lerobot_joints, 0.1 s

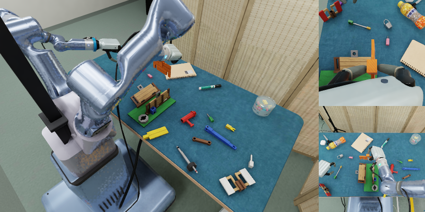R joints 100 -66 10 -109 22 62 -15, 462 18 265, 1 65 -76, 100 -1 0, 17, tips -6 77 132, -4 118 139, -12 86 85, -30 85 81, -49 91 78. L joints -1 -67 -46 -101 111 28 0, 382 280 185, 16 -33 -93, 92 -30 26, 31, tips -8 68 135, -6 122 142, 5 86 86, 23 87 81, 41 93 79. Camera -130 -521 780, 49 47 -73, 68 -73 0
{"right_j1.pos": 99.6, "right_j2.pos": -66.3, "right_j3.pos": 10.4, "right_j4.pos": -108.9, "right_j5.pos": 22.2, "right_j6.pos": 61.6, "right_j7.pos": -15.2, "right_grip.pos": 17, "right_thumb_x.pos": -5.7, "right_thumb_y.pos": 76.7, "right_thumb_z.pos": 131.7, "right_index_x.pos": -4.0, "right_index_y.pos": 117.6, "right_index_z.pos": 138.7, "right_middle_x.pos": -12.1, "right_middle_y.pos": 86.0, "right_middle_z.pos": 85.2, "right_ring_x.pos": -30.1, "right_ring_y.pos": 85.5, "right_ring_z.pos": 80.6, "right_little_x.pos": -49.2, "right_little_y.pos": 91.0, "right_little_z.pos": 77.9, "left_j1.pos": -1.3, "left_j2.pos": -67.5, "left_j3.pos": -45.9, "left_j4.pos": -101.3, "left_j5.pos": 110.8, "left_j6.pos": 27.5, "left_j7.pos": 0.4, "left_grip.pos": 31, "left_thumb_x.pos": -7.8, "left_thumb_y.pos": 67.9, "left_thumb_z.pos": 134.6, "left_index_x.pos": -6.2, "left_index_y.pos": 122.3, "left_index_z.pos": 141.9, "left_middle_x.pos": 4.7, "left_middle_y.pos": 86.0, "left_middle_z.pos": 85.6, "left_ring_x.pos": 22.6, "left_ring_y.pos": 87.0, "left_ring_z.pos": 81.0, "left_little_x.pos": 41.2, "left_little_y.pos": 93.4, "left_little_z.pos": 78.5}

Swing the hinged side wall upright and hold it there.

{"right_j1.pos": 97.0, "right_j2.pos": -72.4, "right_j3.pos": 8.8, "right_j4.pos": -106.2, "right_j5.pos": 17.0, "right_j6.pos": 64.3, "right_j7.pos": -12.7, "right_grip.pos": 0, "right_thumb_x.pos": -5.8, "right_thumb_y.pos": 76.2, "right_thumb_z.pos": 131.9, "right_index_x.pos": -4.0, "right_index_y.pos": 117.4, "right_index_z.pos": 138.6, "right_middle_x.pos": -12.1, "right_middle_y.pos": 85.9, "right_middle_z.pos": 85.2, "right_ring_x.pos": -30.1, "right_ring_y.pos": 85.5, "right_ring_z.pos": 80.6, "right_little_x.pos": -49.2, "right_little_y.pos": 91.0, "right_little_z.pos": 77.9, "left_j1.pos": -1.3, "left_j2.pos": -67.5, "left_j3.pos": -45.9, "left_j4.pos": -101.3, "left_j5.pos": 110.8, "left_j6.pos": 27.5, "left_j7.pos": 0.4, "left_grip.pos": 35, "left_thumb_x.pos": -7.8, "left_thumb_y.pos": 68.3, "left_thumb_z.pos": 134.5, "left_index_x.pos": -6.1, "left_index_y.pos": 122.0, "left_index_z.pos": 141.8, "left_middle_x.pos": 4.7, "left_middle_y.pos": 86.0, "left_middle_z.pos": 85.6, "left_ring_x.pos": 22.6, "left_ring_y.pos": 87.0, "left_ring_z.pos": 81.1, "left_little_x.pos": 41.2, "left_little_y.pos": 93.4, "left_little_z.pos": 78.5}
